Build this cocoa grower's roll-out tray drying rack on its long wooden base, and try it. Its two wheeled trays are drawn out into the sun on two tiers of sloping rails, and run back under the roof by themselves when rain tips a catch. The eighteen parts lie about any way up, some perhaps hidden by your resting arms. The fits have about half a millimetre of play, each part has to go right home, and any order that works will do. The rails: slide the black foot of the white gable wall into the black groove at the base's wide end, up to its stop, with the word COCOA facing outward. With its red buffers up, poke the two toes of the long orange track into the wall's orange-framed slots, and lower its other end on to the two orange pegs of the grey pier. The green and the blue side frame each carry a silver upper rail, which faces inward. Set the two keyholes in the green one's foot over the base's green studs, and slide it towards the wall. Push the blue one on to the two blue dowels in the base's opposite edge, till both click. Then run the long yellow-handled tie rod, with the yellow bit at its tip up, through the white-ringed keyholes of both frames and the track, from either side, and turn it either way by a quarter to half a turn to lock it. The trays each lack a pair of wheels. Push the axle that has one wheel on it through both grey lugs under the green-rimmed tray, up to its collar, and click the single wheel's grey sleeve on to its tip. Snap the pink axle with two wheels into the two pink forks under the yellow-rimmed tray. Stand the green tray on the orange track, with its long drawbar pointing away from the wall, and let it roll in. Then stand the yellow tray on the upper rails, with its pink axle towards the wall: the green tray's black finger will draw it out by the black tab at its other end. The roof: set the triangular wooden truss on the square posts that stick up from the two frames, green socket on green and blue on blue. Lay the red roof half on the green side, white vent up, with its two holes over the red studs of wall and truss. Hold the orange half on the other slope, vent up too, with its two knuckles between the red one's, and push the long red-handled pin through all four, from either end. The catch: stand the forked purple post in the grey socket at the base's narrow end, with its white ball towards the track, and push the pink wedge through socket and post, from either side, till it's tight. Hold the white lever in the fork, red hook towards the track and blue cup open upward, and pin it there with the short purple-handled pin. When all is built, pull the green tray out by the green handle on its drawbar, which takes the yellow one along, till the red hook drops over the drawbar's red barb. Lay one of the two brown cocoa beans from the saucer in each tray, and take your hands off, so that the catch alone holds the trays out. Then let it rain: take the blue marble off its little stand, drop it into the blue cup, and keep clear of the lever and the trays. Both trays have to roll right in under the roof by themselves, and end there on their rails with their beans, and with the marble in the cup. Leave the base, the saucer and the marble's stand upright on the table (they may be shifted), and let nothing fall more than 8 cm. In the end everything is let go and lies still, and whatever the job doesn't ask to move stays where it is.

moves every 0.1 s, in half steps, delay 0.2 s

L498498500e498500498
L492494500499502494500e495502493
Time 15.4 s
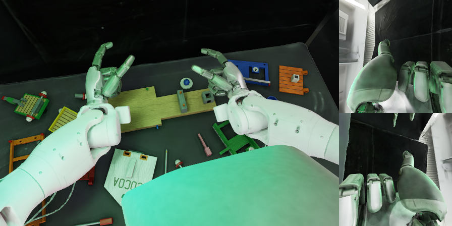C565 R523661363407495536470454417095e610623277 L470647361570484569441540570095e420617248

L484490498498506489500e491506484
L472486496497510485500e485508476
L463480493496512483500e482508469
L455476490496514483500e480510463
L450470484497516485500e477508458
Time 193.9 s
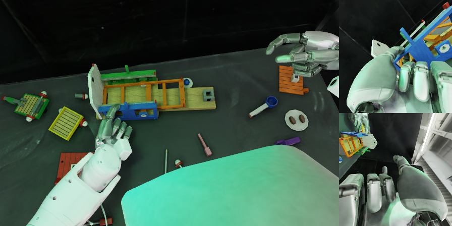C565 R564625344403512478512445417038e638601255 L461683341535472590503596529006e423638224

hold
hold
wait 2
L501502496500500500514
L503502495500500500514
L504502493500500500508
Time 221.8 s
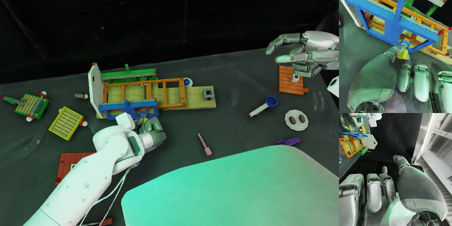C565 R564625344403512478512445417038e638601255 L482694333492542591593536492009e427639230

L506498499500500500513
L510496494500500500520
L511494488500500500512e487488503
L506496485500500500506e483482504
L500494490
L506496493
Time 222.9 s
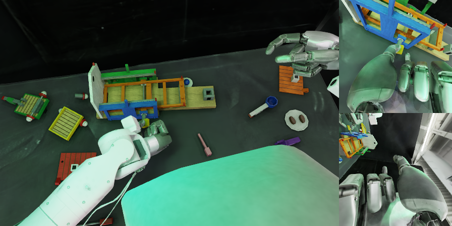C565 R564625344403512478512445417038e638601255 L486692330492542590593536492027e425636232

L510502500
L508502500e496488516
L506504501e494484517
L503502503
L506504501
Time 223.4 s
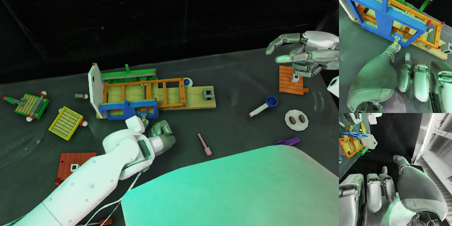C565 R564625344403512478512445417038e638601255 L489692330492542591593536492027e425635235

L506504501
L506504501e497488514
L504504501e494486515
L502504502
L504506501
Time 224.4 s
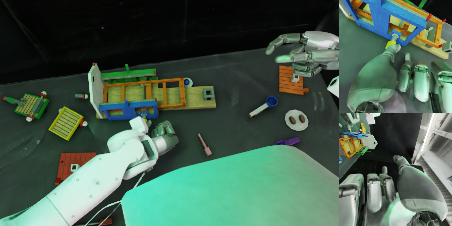C565 R564625344403512478512445417038e638601255 L491695330492542590593536492027e425633238

L500504500
hold
hold
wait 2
L503492497
L506482491
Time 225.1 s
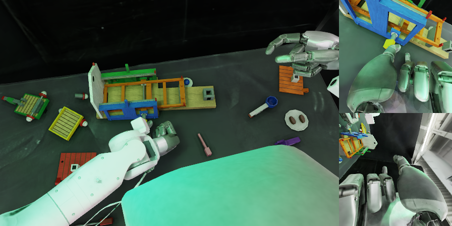C565 R564625344403512478512445417038e638601255 L492695330492542591593536492027e425631240

L510474490
L510474492
L510474492
L505472495e487478511
L502470500e487474513
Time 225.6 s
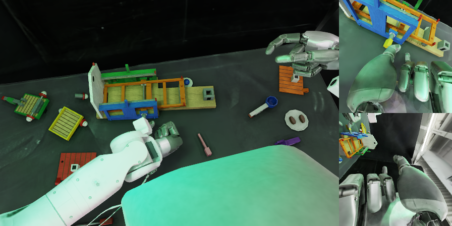C565 R564625344403512478512445417038e638601255 L494691328492542590593536492027e423630239

L499468504
L500470500
L500470502
L500472502
L500484500500500498514
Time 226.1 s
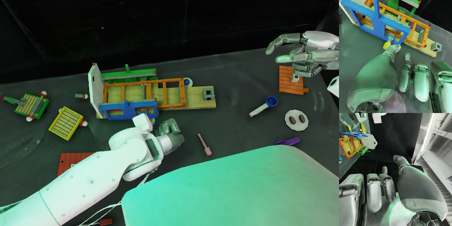C565 R564625344403512478512445417038e638601255 L494683327492542590593536492027e421626241

L500494500500500500514e494488507
L500498500500500500507e496490507
L500496502
hold
hold
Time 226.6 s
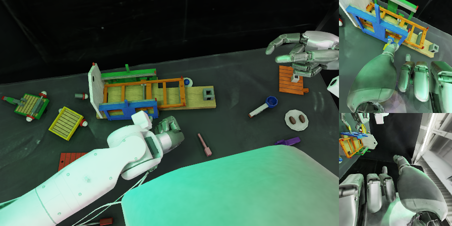C565 R564625344403512478512445417038e638601255 L494681327492542590593536492040e420624242

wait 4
L502484502e496486507
L503452503e485456521
L500432502e479432528
L494444501e483442521
L494476501e492472508
L498496502
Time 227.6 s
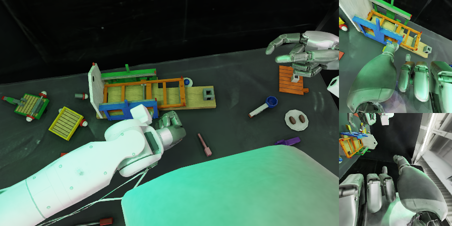C565 R564625344403512478512445417038e638601255 L495671327492542590593536492040e417616246

hold
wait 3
L497496505500498500500e502502500
L488488526504494499500e504504501
L474478551507488495500e506508501
L458466575510482492500e508512502
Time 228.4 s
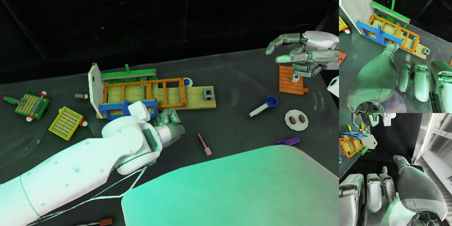C565 R564625344403512478512445417038e638601255 L493668329491541591593536493040e417613247

L438456590512474491500e510516502
L417450600513470489500e512520503
L397450601513466487500e514522501
L375456596512460482500e516526500
L356466584509456479500e517528498
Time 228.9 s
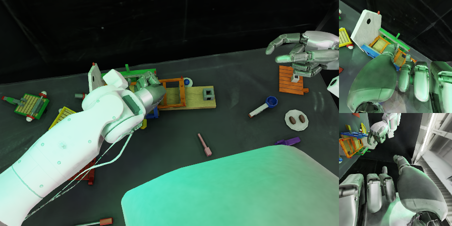C565 R564625344403512478512445417038e638601255 L474656355471532590594526521040e419618247

L337480567507454477500e517528498
L325500546503454476500e515528495
L321524520500454475500e516528493
L324546497496454472500e516528491
L331568476495454470500e516528491
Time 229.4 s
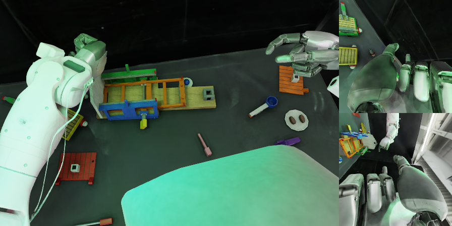C565 R564625344403512478512445417038e638601255 L434652370445536575582507557040e423624246

L350584457492456472500e517526489
L372596442492460473500e515524489
L396598435492466473500e513522489
L419594434491472475500e510518490
L444580442492476480500e510514492
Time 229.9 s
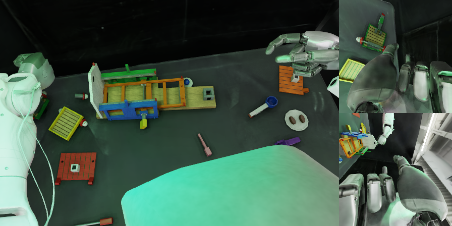C565 R564625344403512478512445417038e638601255 L393671361432556547553493585040e427630244

L463560455493482486500e508512494
L480536473495490493500e505506497
L494514490e500502498
L500504498
hold
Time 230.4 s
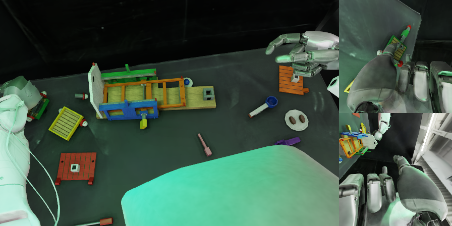C565 R564625344403512478512445417038e638601255 L382687350433567533537492593040e429633242

hold
hold
L496506501
L491512502
L493512505
L493512505
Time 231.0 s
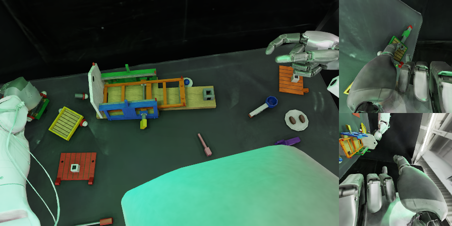C565 R564625344403512478512445417038e638601255 L381688349433567532537492593040e429633243

L495510505e514498518
L497506503e515502514
L502508502
L496508501
L495506503
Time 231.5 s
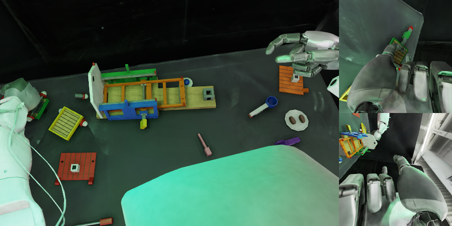C565 R564625344403512478512445417038e638601255 L379691350433567532537492593040e431632247

L497506503
L497506503
L498506502
L498504502
L498506502
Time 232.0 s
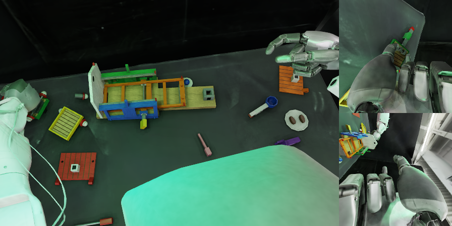C565 R564625344403512478512445417038e638601255 L378693351433567532537492593040e432629250

L497506503
L497506503
hold
L502502502502500500487
L504506501502500500487
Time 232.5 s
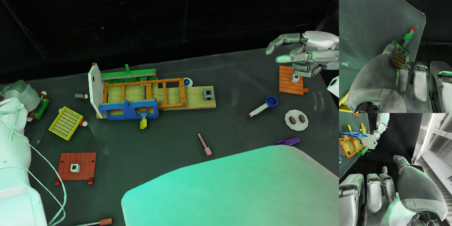C565 R564625344403512478512445417038e638601255 L377694351433567532537492593040e432626253

L504508501500502500495
L502504500
L502500500500500500481
L502502498498500500481
L500502500498500500488
